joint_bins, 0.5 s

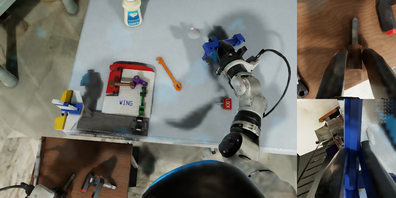R joints -48 -15 -62 38 89 36 -19, 421 -303 65, 97 -8 -23, -19 35 -92, 19. L joints -56 91 -125 11 -68 -47 -18, 171 266 -16, 43 -49 -76, -75 -66 1, 16. Camera 111 33 661, 33 -11 -94, -32 -95 0

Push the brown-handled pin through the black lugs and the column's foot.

128 128 128 128 128 128 128 0 112 150 129 108 134 143 118 0
